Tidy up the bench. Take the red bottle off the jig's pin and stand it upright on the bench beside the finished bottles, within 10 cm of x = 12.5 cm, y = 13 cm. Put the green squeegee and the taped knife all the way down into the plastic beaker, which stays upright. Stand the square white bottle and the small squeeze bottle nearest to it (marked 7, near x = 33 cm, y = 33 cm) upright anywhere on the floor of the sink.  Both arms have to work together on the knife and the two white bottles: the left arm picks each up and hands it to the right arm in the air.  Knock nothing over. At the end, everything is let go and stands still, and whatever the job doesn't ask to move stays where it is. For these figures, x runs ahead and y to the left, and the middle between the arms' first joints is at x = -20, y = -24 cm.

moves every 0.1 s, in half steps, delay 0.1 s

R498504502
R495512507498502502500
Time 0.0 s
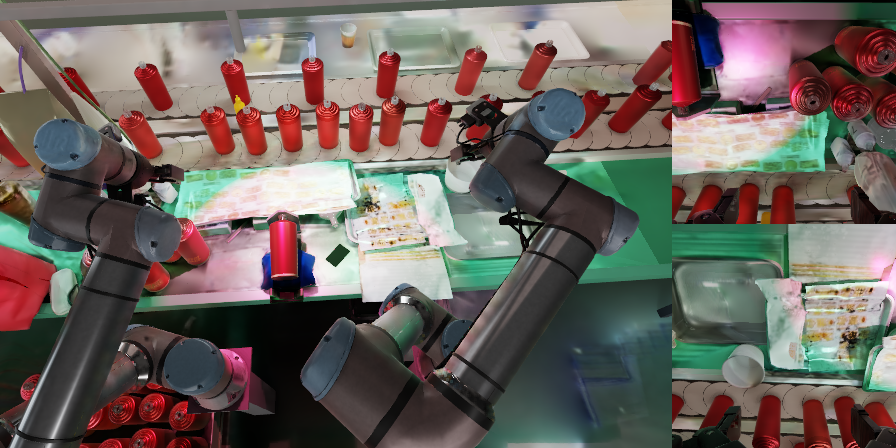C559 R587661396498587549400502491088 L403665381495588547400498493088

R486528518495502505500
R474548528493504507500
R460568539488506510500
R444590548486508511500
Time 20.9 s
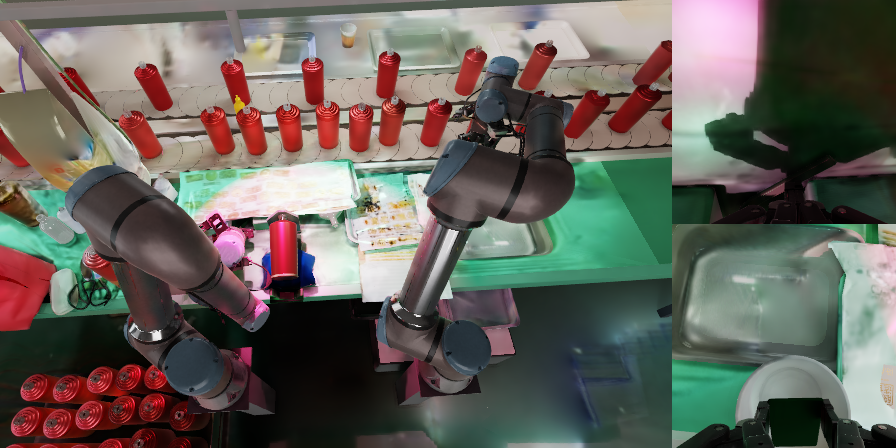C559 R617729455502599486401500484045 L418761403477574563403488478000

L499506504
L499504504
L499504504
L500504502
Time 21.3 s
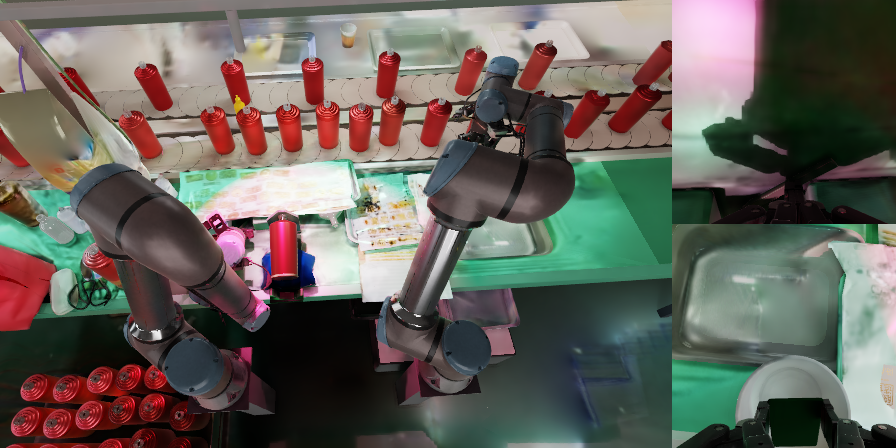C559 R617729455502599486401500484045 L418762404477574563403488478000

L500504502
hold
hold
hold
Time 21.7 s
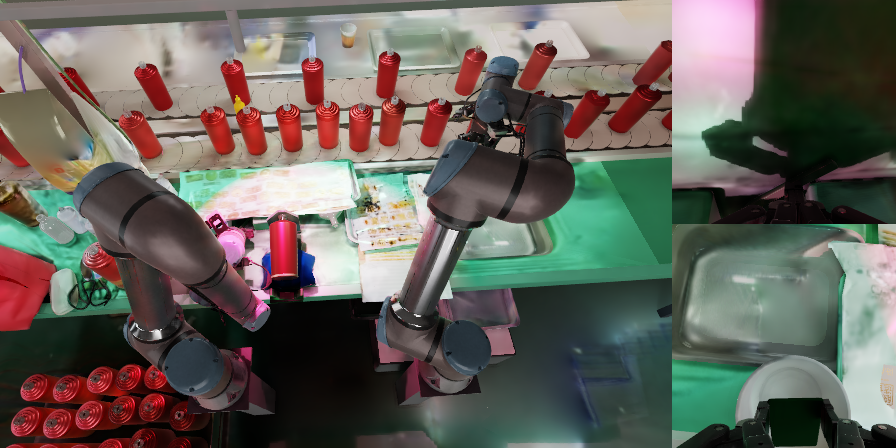C559 R617729455502599486401500484045 L418762404477574563403488478000

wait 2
L501502496498498500500
L503502495496494499500
L504502491496492499500
L505502487494488499500
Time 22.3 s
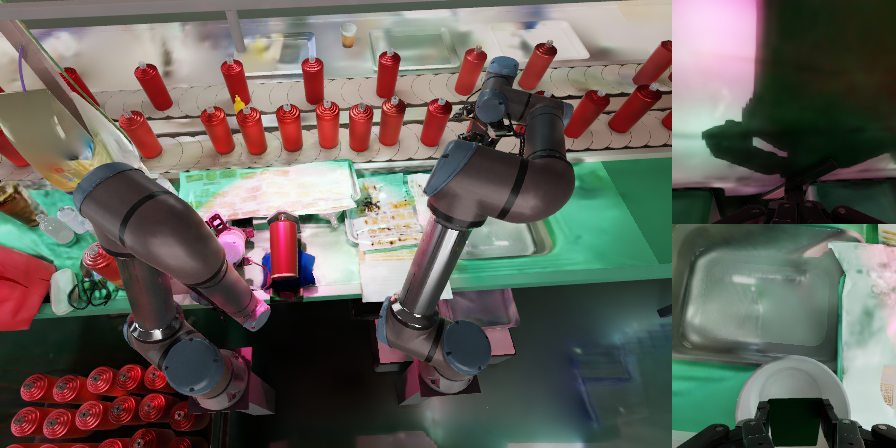C559 R617729455502599486401500484045 L418762404477574563403489477000

L505502485494488499500
L505502483494488499500
L503502482496488499500
L503500482496488499500
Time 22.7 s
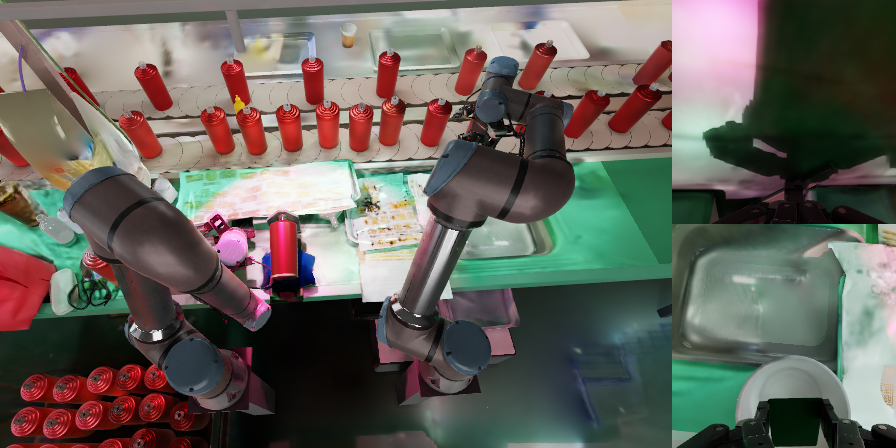C559 R617729455502599486401500484045 L419762403474576560404489473000

L502500482496488499500
L500500482496488499500
L500498482496490497500
L500498480496490497500
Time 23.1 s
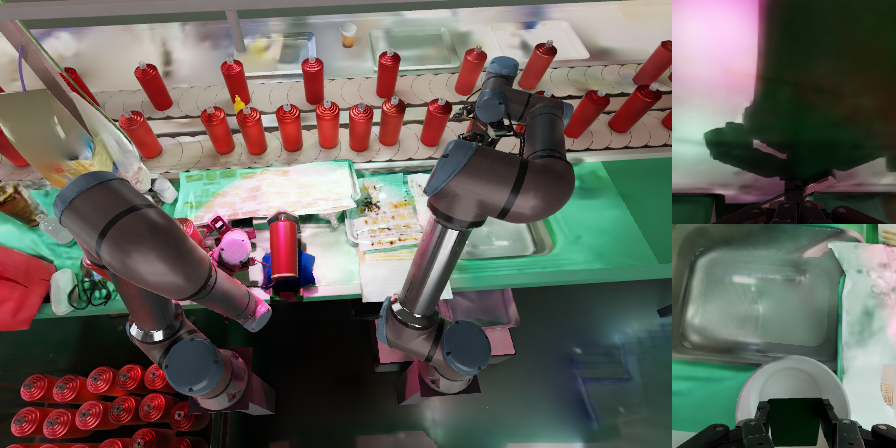C559 R617729455502599486401500484045 L419762401471577557406489468000

L500498480496492497500
L502500478495492497500
L502500478493492496500
L504500478491492496500
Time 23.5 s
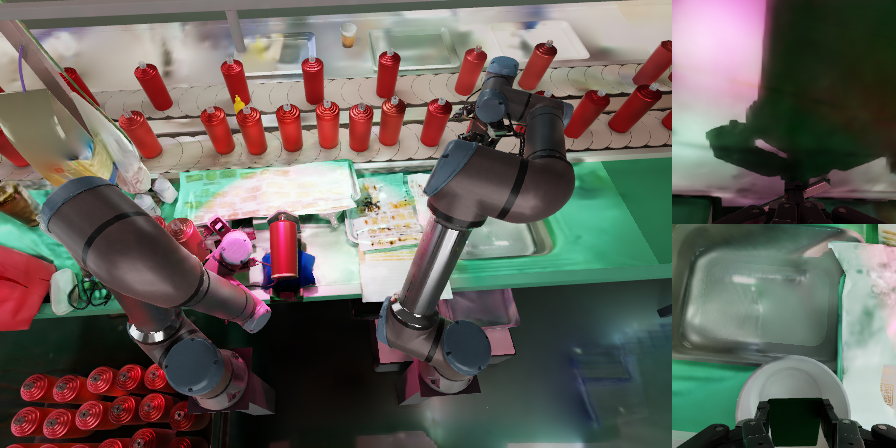C559 R617729455502599486401500484045 L419762398470578554407489464000

L504500480493492496500
L505500485495494497500
L504494491
L503488495
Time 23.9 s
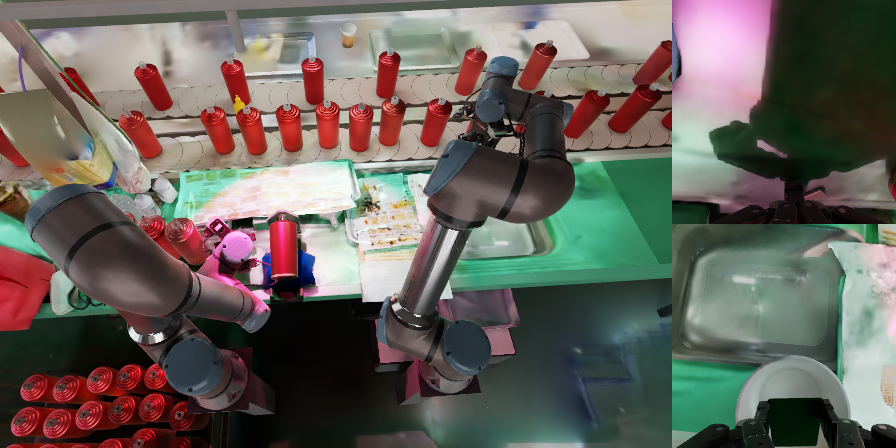C559 R617729455502599486401500484045 L419763396470580551408489462000

L504486499496514497521
L506484499493528496521
L506482501489542496521
L506482501487550493521
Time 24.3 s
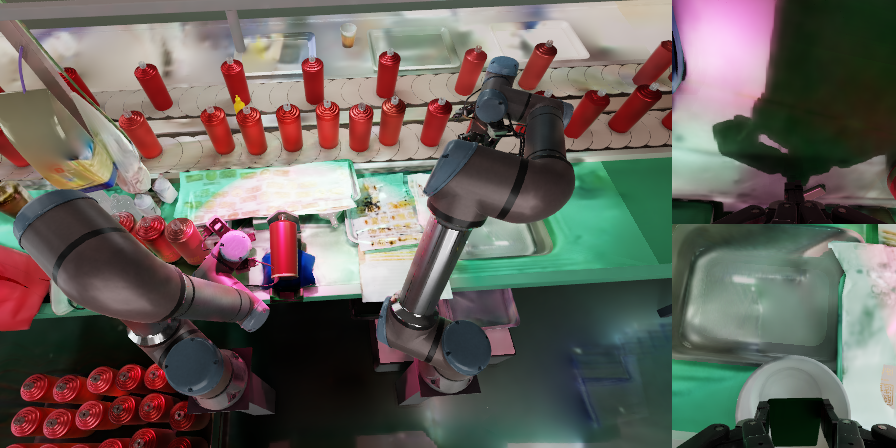C559 R617729455502599486401500484045 L420761396473582551406490466005

L508482502487556493512
L510482502487558493500
L511480504487558493500
L511480504487558493500
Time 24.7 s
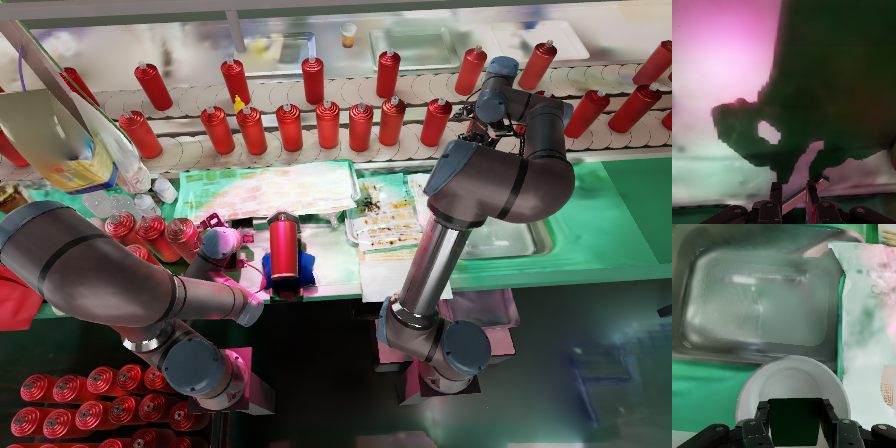C559 R617729455502599486401500484045 L421760395486585550401491488021

L509480504487558493500
L507480504487558493500
L504482501487558493500
L500482500487558493500
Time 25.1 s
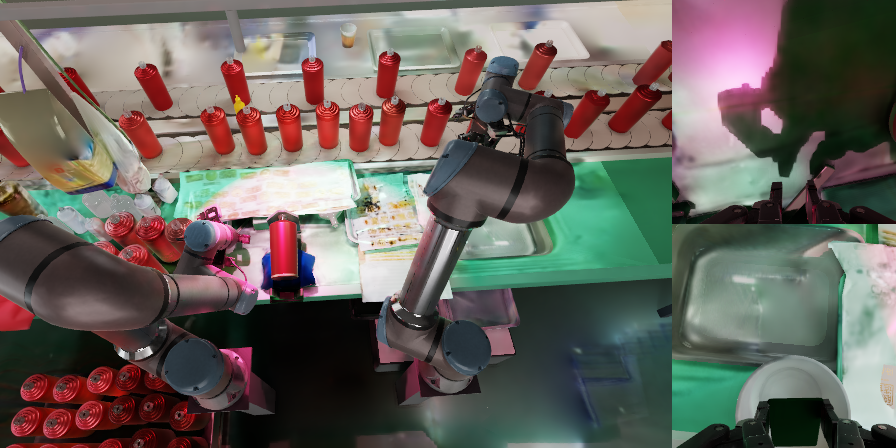C559 R617729455502599486401500484045 L422758396502589546401494516021

L496480499485560493500
L493480496485560491500
L493484496489546494500
L495488497493530495500
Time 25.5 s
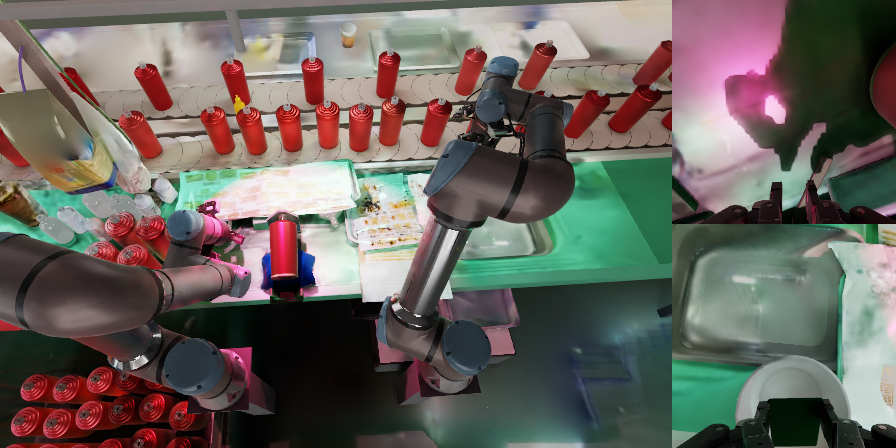C559 R617729455502599486401500484045 L421756396515591538408498540021

L496492499496516497500
L498494500498508498500
L500496500
hold
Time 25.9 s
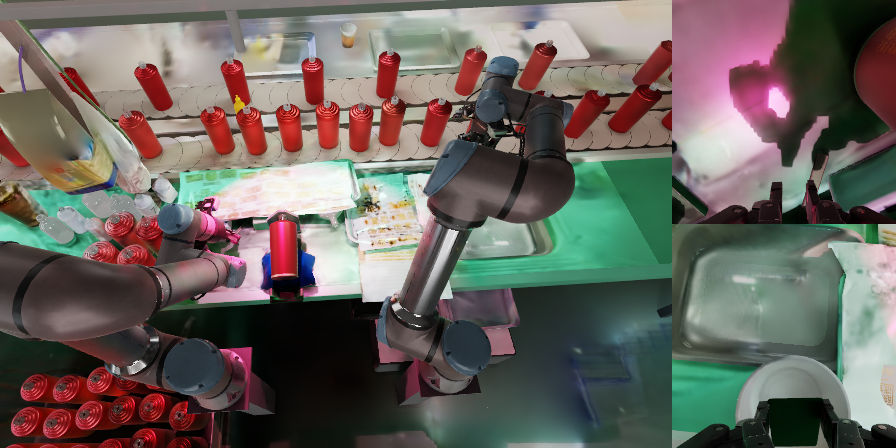C559 R617729455502599486401500484045 L421755395518592536411500546021

hold
hold
hold
hold
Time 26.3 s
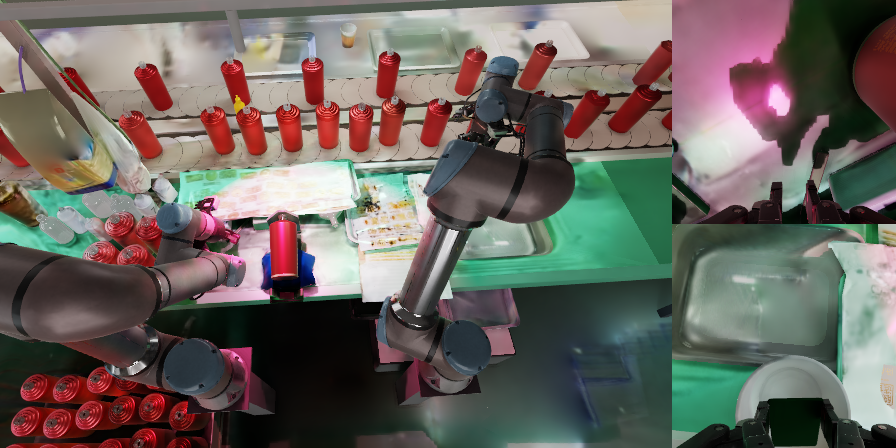C559 R617729455502599486401500484045 L421755395519591536411500546021

hold
L501502506510486502479
L502506513518472503479
L503508517525460507479
L500512518529452506490
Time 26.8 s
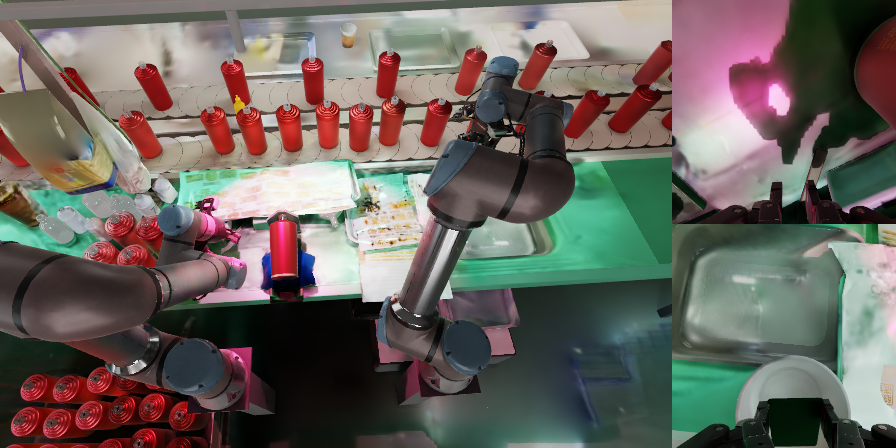C559 R617729455502599486401500484045 L421755396517590540409498542017

L500510520531448506488
L498510520533446507500
L494510519533444507500
L494510519533444507500
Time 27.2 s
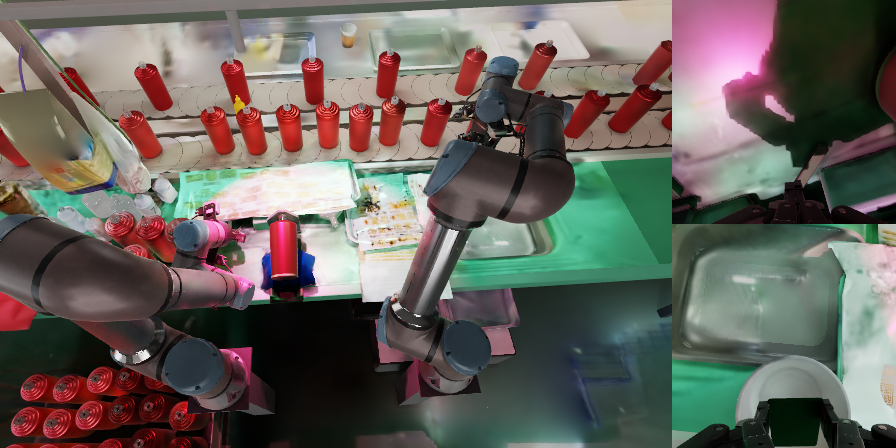C559 R617729455502599486401500484045 L421756399504585553403492521000

L492508521535444507500
L492508521535444507500
L492508519535444507500
L492508519533446507500
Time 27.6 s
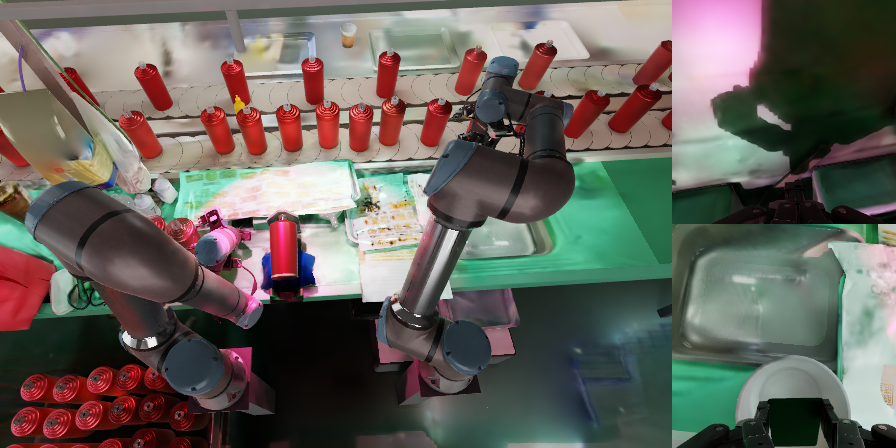C559 R617729455502599486401500484045 L420757402488576563401487496000

L493506513527458505500
L495506513520472504500
L496506511512484502500
L496508511506492501500
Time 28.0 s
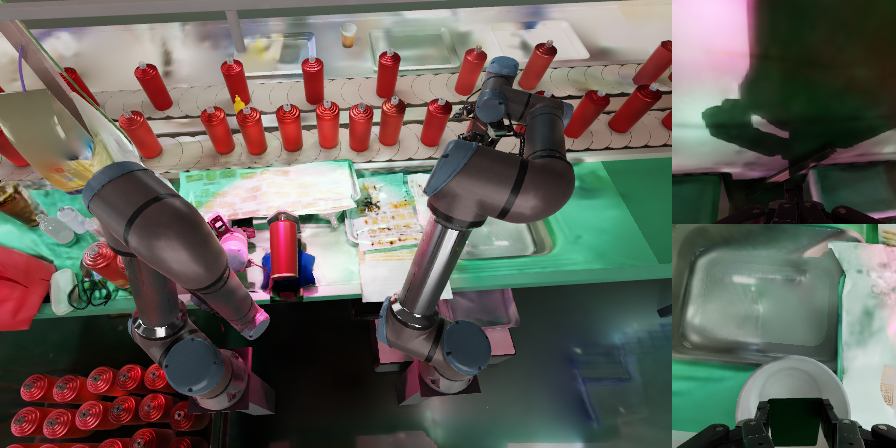C559 R617729455502599486401500484045 L419758404474568568404487476000

L496508511
L498508510
L496508509
L496508507
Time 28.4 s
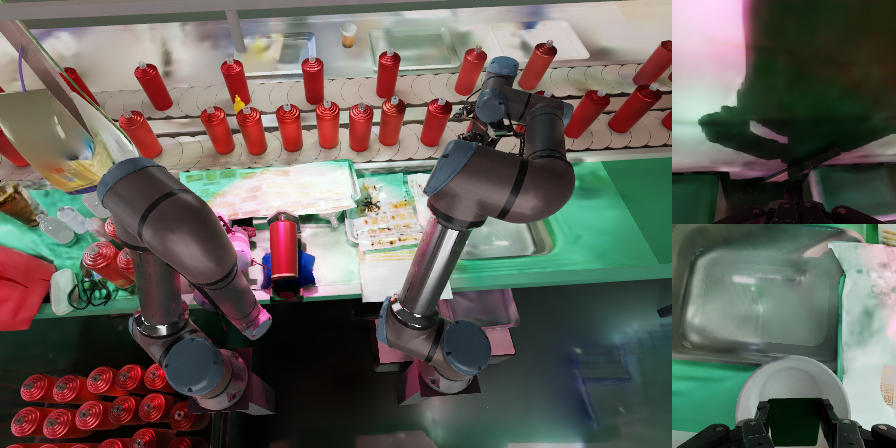C559 R617729455502599486401500484045 L419759405472567569404487474000

L497508505
L499508506
L499508506
L499508506
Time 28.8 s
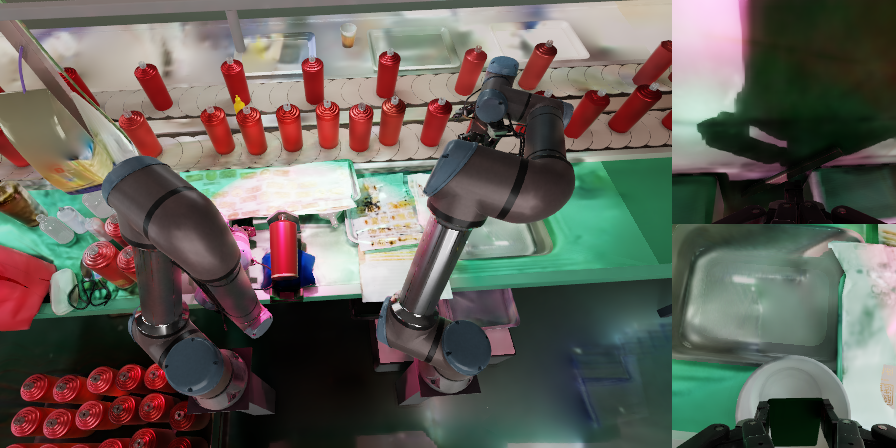C559 R617729455502599486401500484045 L419760406472567569404487473000

L497508505
L497506504
L497506504
L497506504
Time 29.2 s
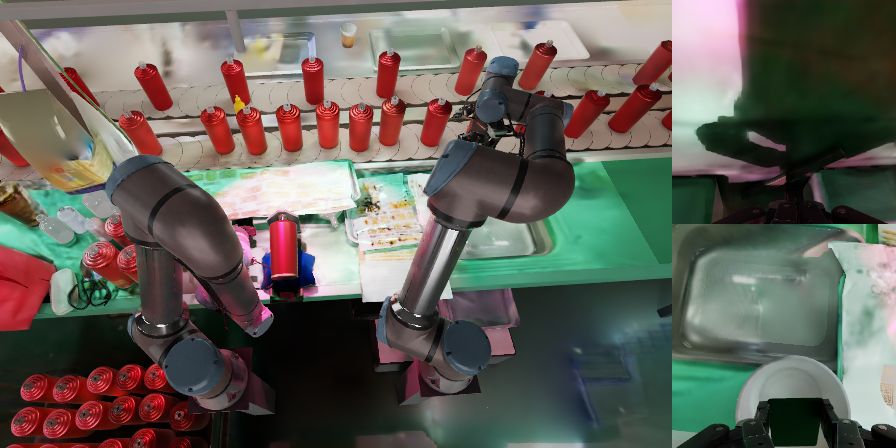C559 R617729455502599486401500484045 L419760407472567569404487473000

L497506504
L499506504
L500506502
L500506502
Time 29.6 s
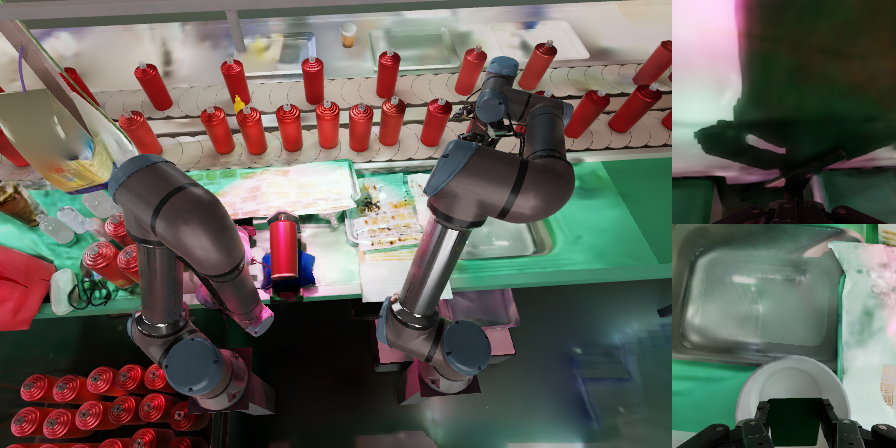C559 R617729455502599486401500484045 L419761407472567569404487473000

L500506500
L498506500
L498506500
L498506500
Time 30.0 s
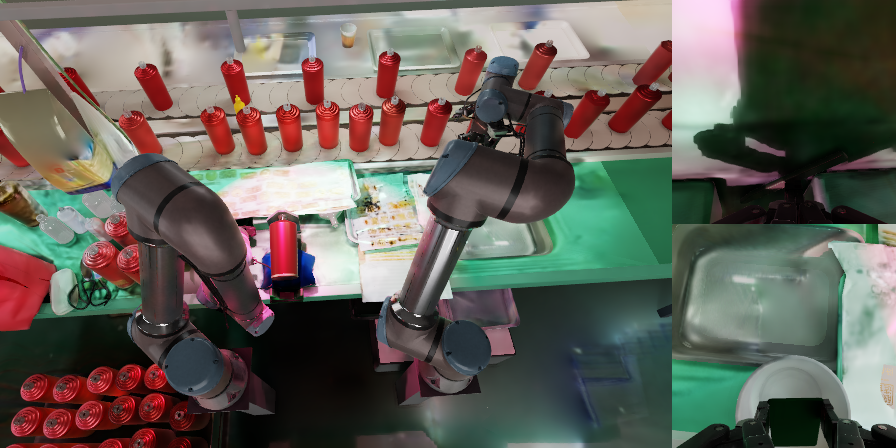C559 R617729455502599486401500484045 L419761407472567569404487473000

L500504500
hold
hold
hold
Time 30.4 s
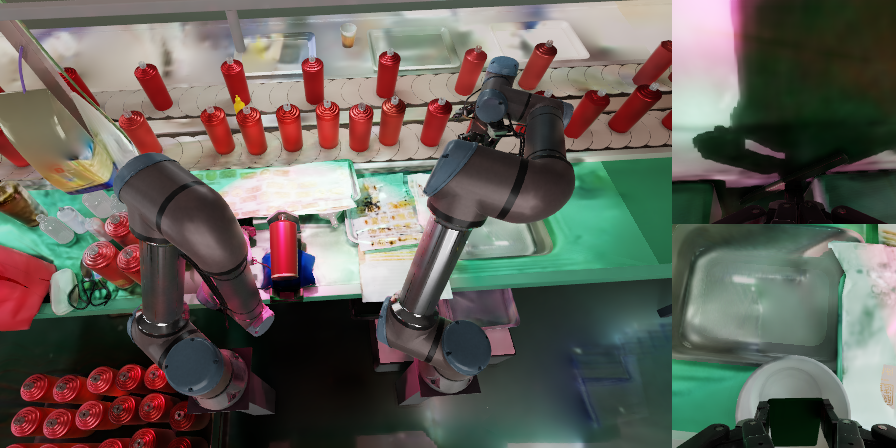C559 R617729455502599486401500484045 L418762407472567569404487473000

L500502498
L499502496498500500500
L499502494496498499500
L500502492
L500502490493498496500
L500502488493496496500
L501502486491496496500
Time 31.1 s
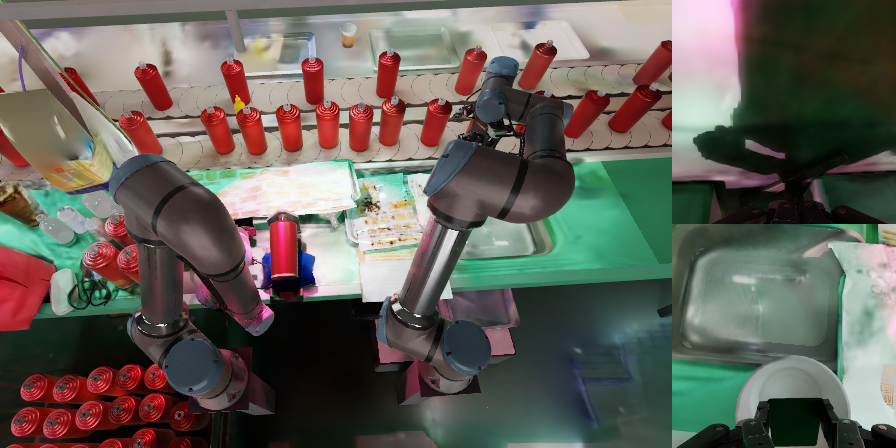C559 R617729455502599486401500484045 L418762407472568568405487473000

L501502484491496496500
L501502484491494496500
L502502482489494496500
L500502482489494496500
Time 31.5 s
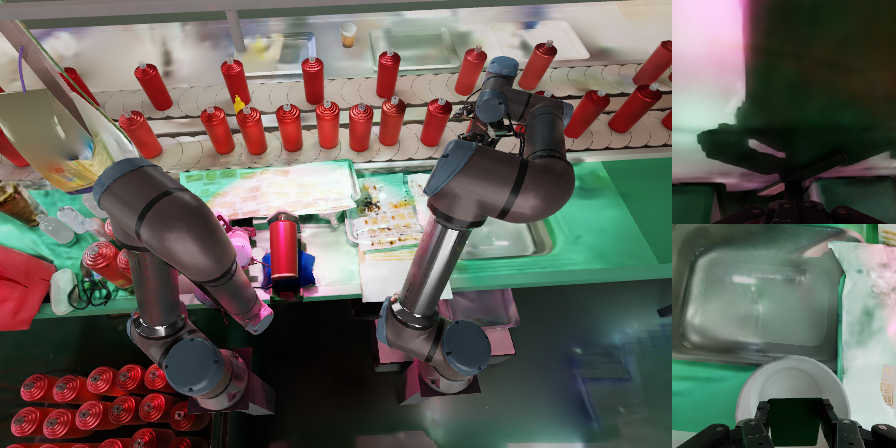C559 R617729455502599486401500484045 L419762405471571564405488471000

L500502480489494496500
L500502478489496496500
L500502478489496494500
L500502478489498494500
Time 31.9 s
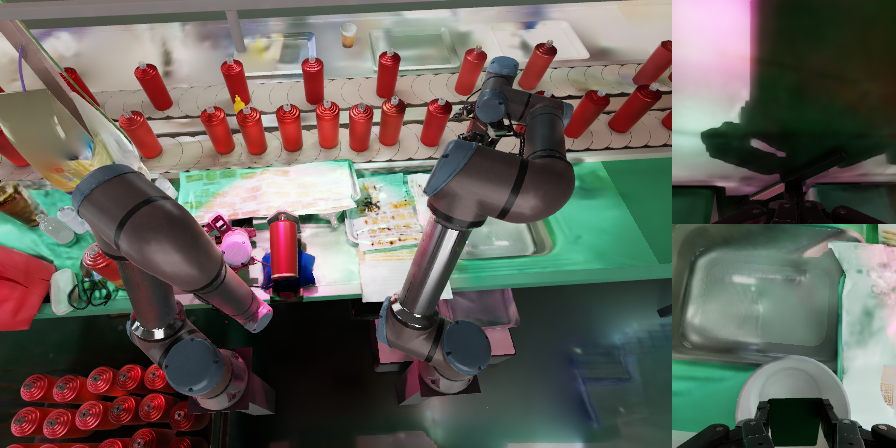C559 R617729455502599486401500484045 L419762403471574561405488470000

L501502476489498494500
L500502480491500496500
L500502482494500499500
L499496485
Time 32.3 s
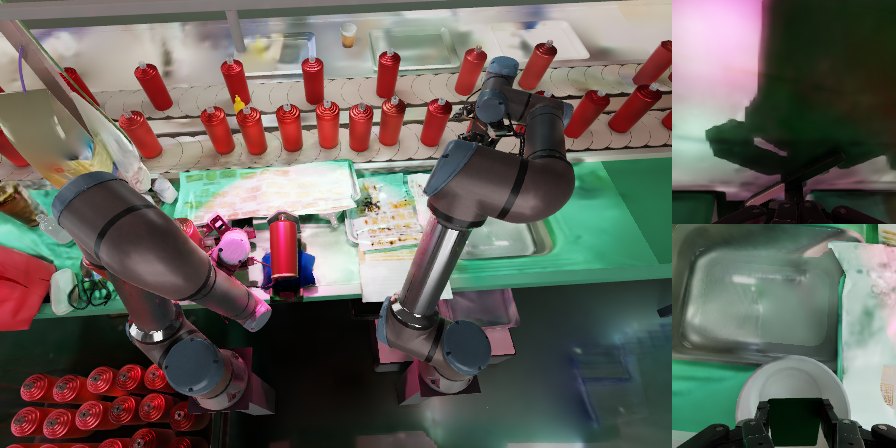C559 R617729455502599486401500484045 L419762401473577557405489470000

L500492490
L504484493490514498523
L505478495484528497523
L509476494476542495523
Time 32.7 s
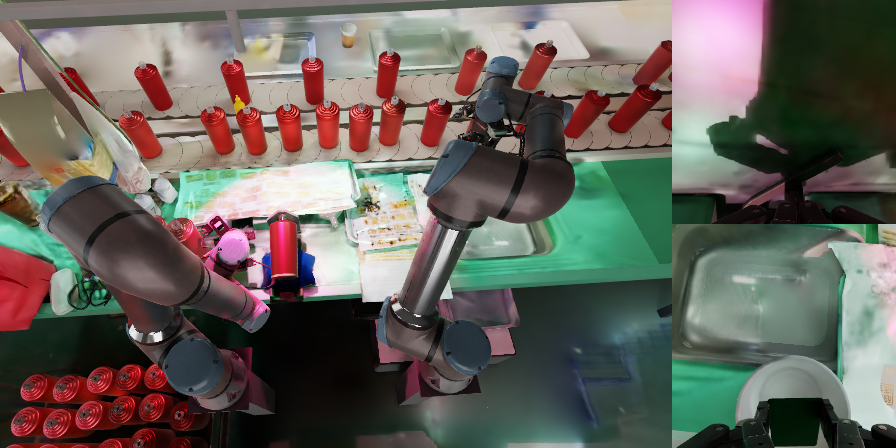C559 R617729455502599486401500484045 L419761399474579556405488473000

L512474492473550495523
L514474489471556494514
L515474487469558492500
L512474482469558492500
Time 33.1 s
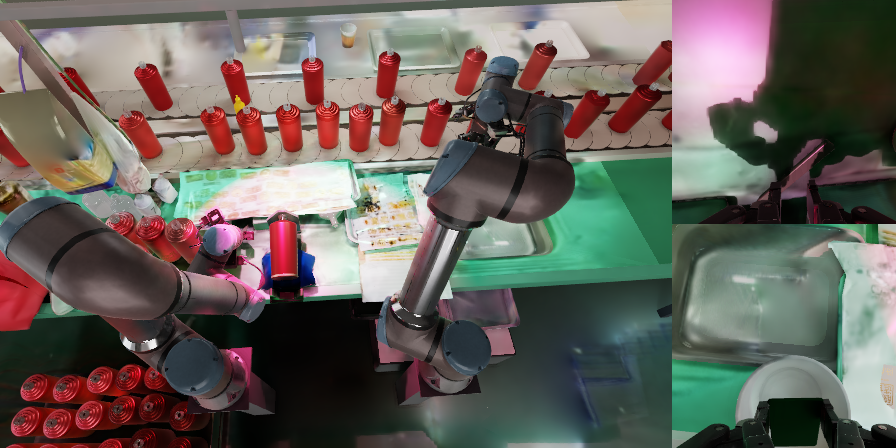C559 R617729455502599486401500484045 L421759398487586550401489495023

L508474481469558492500
L502478482473550493500
L497484485479542494500
L494488489484532497500
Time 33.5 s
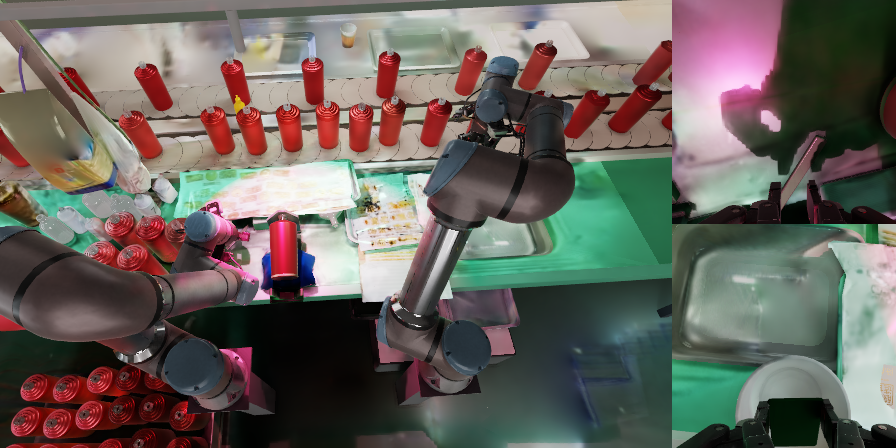C559 R617729455502599486401500484045 L422756396500592540402492518023

L493490493486526497500
L493492495490522498500
L493494495490520498500
L495494497492514498500
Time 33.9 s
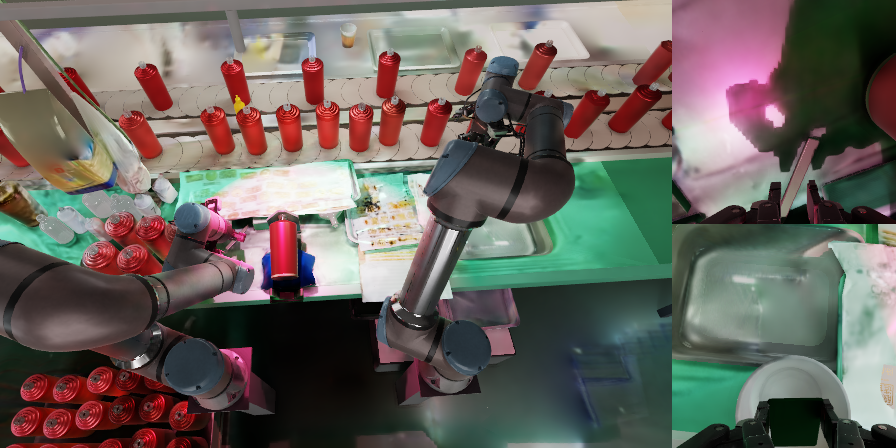C559 R617729455502599486401500484045 L421756395505594535404494528023

L495496497492514498500
L495496497492514498500
L493498496492514498500
L492498498492514498500
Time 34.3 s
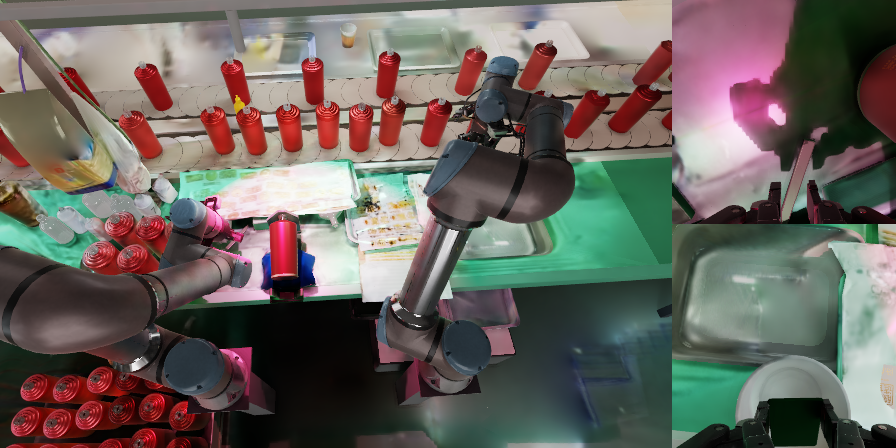C559 R617729455502599486401500484045 L420755394508595531406496535023

L492498498493516496500
L492498498492516498500
L492498498492516498500
L492498498492514498500
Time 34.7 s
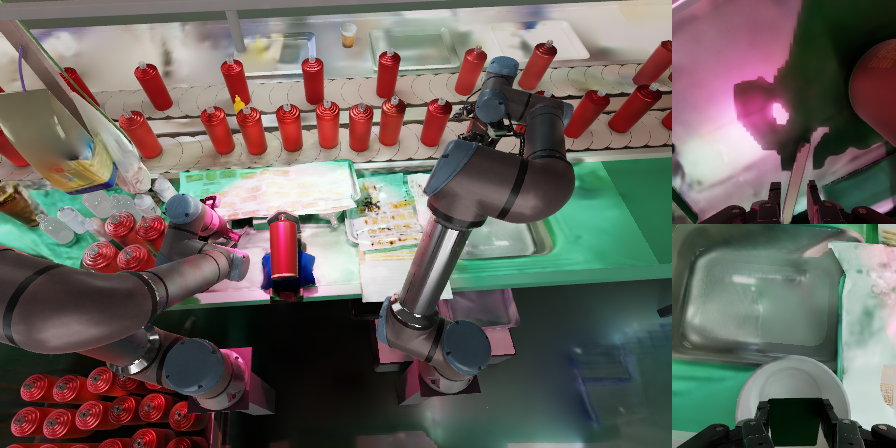C559 R617729455502599486401500484045 L419755394511596527409498541023

L494500499494510499500
L496500499496506499500
hold
hold
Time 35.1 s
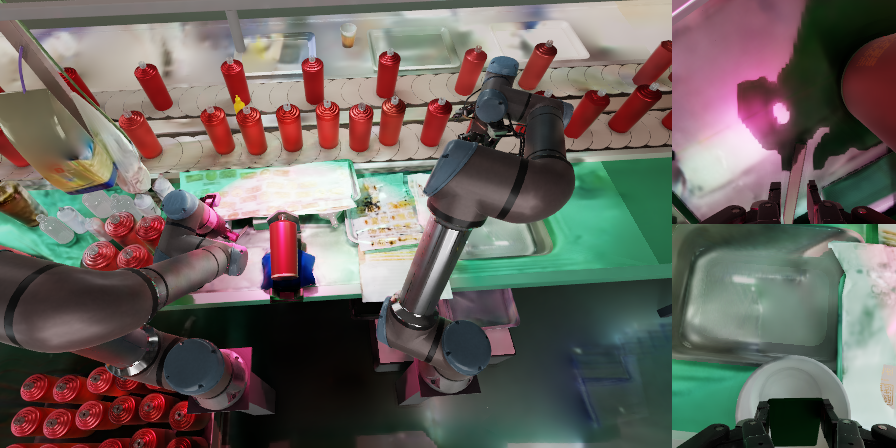C559 R617729455502599486401500484045 L419755394512596524411500545023

hold
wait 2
R500510500
R500520498
R500530498
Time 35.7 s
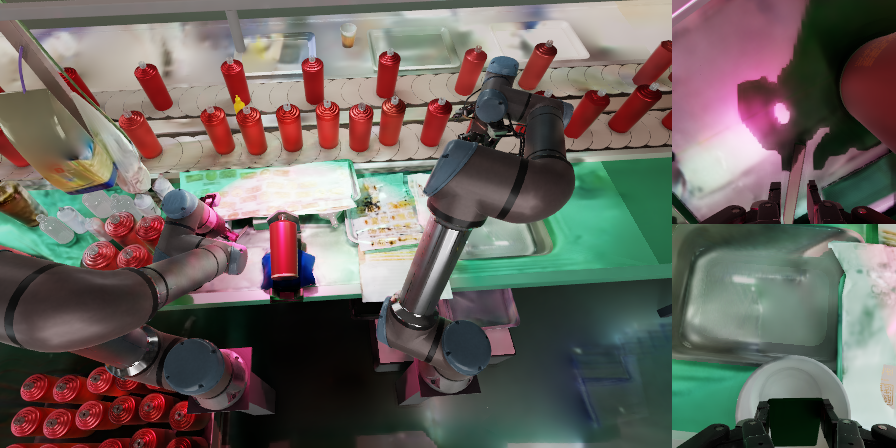C559 R617729455502599486401500484045 L419755394512596524411500545023

R500540498
R500544498
R500546500
R500546500 L500508502500496500500
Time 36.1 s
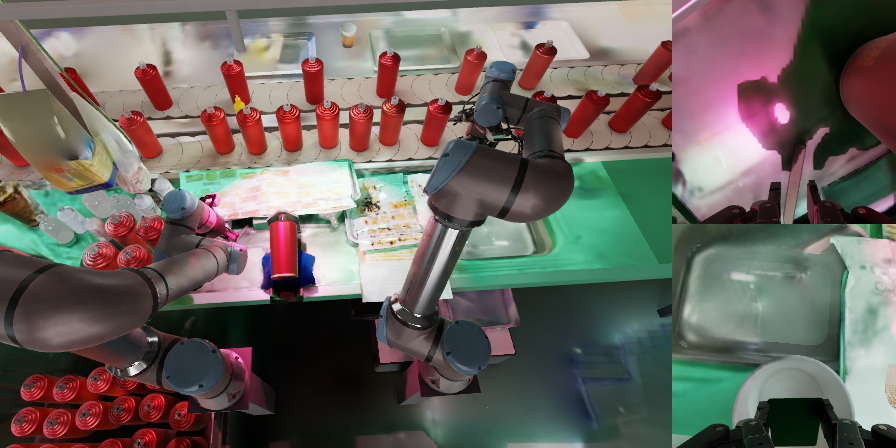C559 R617733454502599486401500484045 L419755394512596524411500545023

R500548500 L499516504500492500500
R500548500 L499526506500486500500
R500548498 L499534506500484500500
R500548498 L501536506500486500500
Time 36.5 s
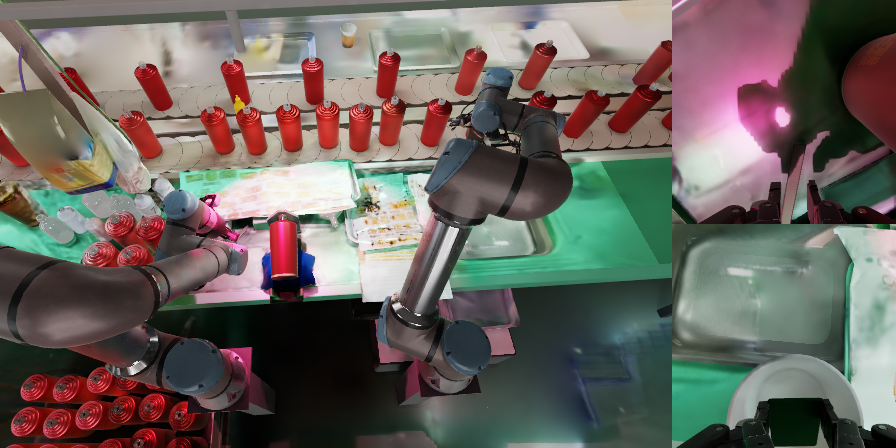C559 R617739455502599486401500484045 L418757395511596525409500541023

R500546498 L500538508500488500500
R500546498 L501534506500494500500
R500546498 L501532506
R500548500 L501526504
